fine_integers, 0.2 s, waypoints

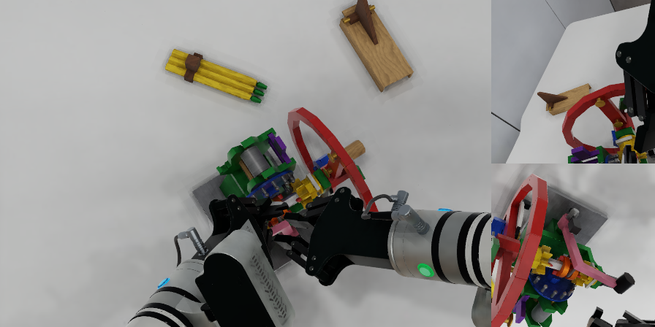R 289 3 221, 27 64 -72, -87 48 10, 17. L 321 29 185, 60 -48 -64, -80 -36 -48, 4. Camera 165 64 935, 27 -3 -96, -11 -99 0
28950,341,22056,-12094,21513,6068,1698,32125,2948,18496,-22220,17712,-13354,367

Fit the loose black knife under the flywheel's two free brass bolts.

29267,-253,22018,-11641,19309,7994,1703,32326,3554,18971,-18361,19371,-12748,0
